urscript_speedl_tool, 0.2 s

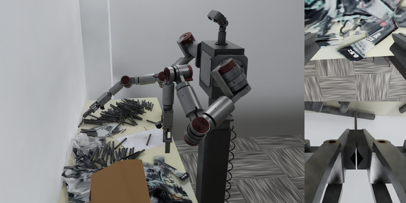R -437 791 1907, -75 60 -28, 29 -9 -95, 1. L 63 690 1277, -2 100 3, -6 -3 100, 82. Camera 856, 0 34 94, 100 0 0

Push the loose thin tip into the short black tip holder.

speedl(in_tool([0.011, 0.033, 0.013, -0.01, 0.01, 0.00]), a=5) # right
rq_move(255) # right
speedl(in_tool([0.000, 0.000, 0.000, 0.00, 0.00, 0.00]), a=5) # left
rq_move(2) # left
